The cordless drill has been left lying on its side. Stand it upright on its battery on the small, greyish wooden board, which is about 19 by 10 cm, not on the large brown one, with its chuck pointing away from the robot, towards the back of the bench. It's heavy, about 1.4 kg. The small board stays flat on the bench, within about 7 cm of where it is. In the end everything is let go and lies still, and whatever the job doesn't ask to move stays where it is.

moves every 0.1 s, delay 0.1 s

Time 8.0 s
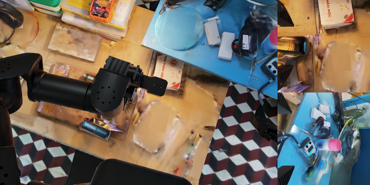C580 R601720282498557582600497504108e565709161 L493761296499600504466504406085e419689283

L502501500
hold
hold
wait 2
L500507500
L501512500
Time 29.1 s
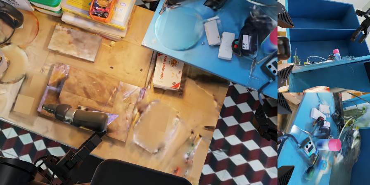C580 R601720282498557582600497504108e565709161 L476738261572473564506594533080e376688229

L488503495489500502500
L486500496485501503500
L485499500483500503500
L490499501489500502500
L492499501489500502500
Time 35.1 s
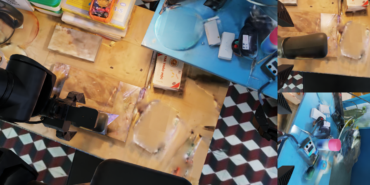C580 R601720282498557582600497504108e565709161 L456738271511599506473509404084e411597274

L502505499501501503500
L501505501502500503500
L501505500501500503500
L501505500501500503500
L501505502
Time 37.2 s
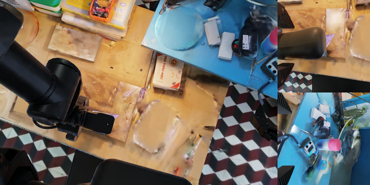C580 R601720282498557582600497504108e565709161 L457745271496599511473510404069e429602285

L499500499500500500460
L500500500500500500460
L500500500500500500460
L499500500500500500460
hold
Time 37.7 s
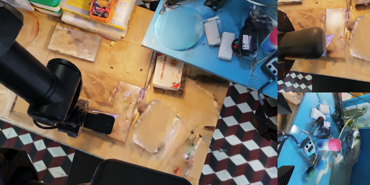C580 R601720282498557582600497504108e565709161 L457745271496599511473510404058e429602285

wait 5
L500496501
L500493501
L500488504
L500486506
L501490506e488493493
L500492509501504500490e488496495
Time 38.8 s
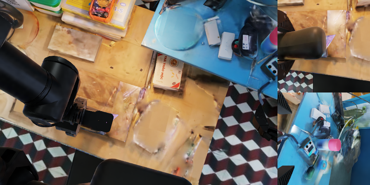C580 R601720282498557582600497504108e565709161 L456741272495599511473509404058e427599282

L500492511500507500490
L501494510501505499490
L500496511501505500490
L498496513500507500490
L498496514501506500490
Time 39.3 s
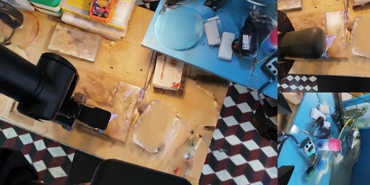C580 R601720282498557582600497504108e565709161 L455739276496599510462508408058e423597279

L499497516501506500490
L499498515501509500490
L498497517501509499490
L499497513501506499490
L498498513501505500490
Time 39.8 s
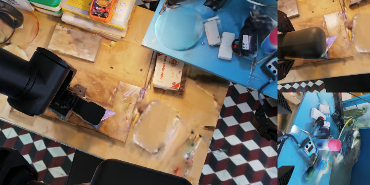C580 R601720282498557582600497504108e565709161 L453738283498599511449509415057e419596277

L499498515500508500490
L498497518501508500490
L499497516502506500490
L499497515501506500490
L499497515500508500490
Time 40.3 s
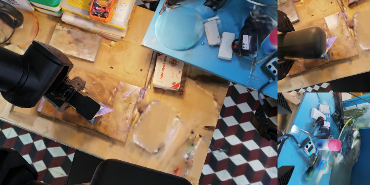C580 R601720282498557582600497504108e565709161 L452738289499599511438508422057e418595276

L497497518501509500490
L498497516502507500490
L498497515501506500490
L498496516501508500490
L498496519501508500490
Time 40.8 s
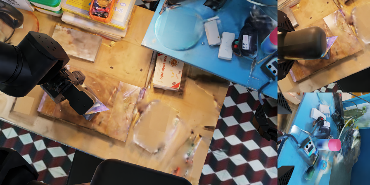C580 R601720282498557582600497504108e565709161 L450737294501599511426508433057e417595276

L498497517501506500490e494502499
L498497517502506500490e493502500
L499498516501508499490
L499497518501508499490
L498497517501506500490
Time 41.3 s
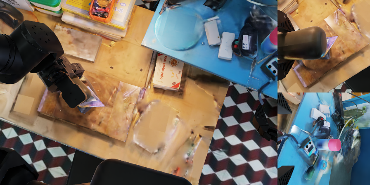C580 R601720282498557582600497504108e565709161 L448737301503599511417508444057e415596276

L498498517501507500490
L498498516501508500490
L497498518501507500490
L498497518501507500490
L498497518501507500490
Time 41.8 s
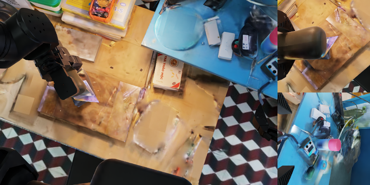C580 R601720282498557582600497504108e565709161 L446737308504599511410508456057e415597277

L498498518501507500490
L498498519501507500490
L498497519501508500490e495507504
L500497514501505500490e494505502
L502497514501504499490
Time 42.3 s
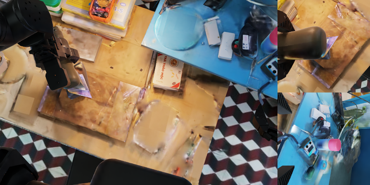C580 R601720282498557582600497504108e565709161 L443737314504599510405507469057e414600279

L503497515501507499490
L500497519502507499490
L501497521502507499490
L502497516501505499490
L503497515501505499490
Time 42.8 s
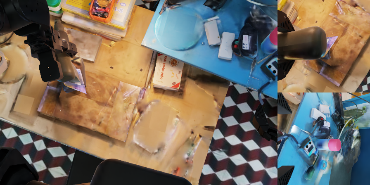C580 R601720282498557582600497504108e565709161 L441737320506599509402507480057e414603281

L502496517501506499490
L501496520502506499490
L501496521502507499490
L502497517501506499490
L502497517501505499490
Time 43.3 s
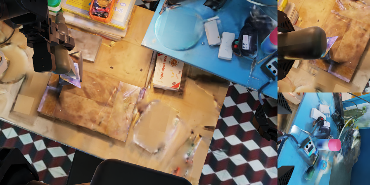C580 R601720282498557582600497504108e565709161 L439737326507599508401507491057e415606283

L502497519502506499490
L502496520502507500490
L502496520501507500490
L503496518501506499490e499508505
L502496517502505499490e497508503
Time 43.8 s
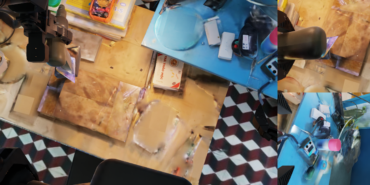C580 R601720282498557582600497504108e565709161 L437737333507600507400507503057e417609286

L503496516502505499490
L504496515501505499490
L504496514501504499490
L504495514502503499490
L504495513502503499490
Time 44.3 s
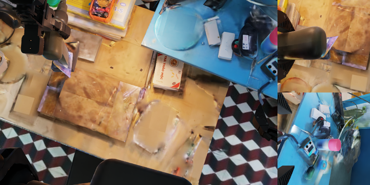C580 R601720282498557582600497504108e565709161 L436738338508599507401507511057e417613288

L504495512501504499490
L504496510501503499490
L504496510
L505495510502502499490
L505495510502503499490
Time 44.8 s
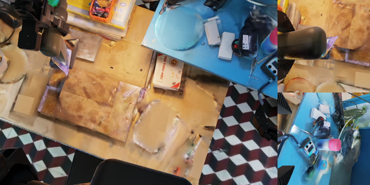C580 R601720282498557582600497504108e565709161 L435738340508599506401507515057e418615290

L505495510501503499490
L505495509
L505495510502502499490
L505495510502502499490
L504496510501502499490
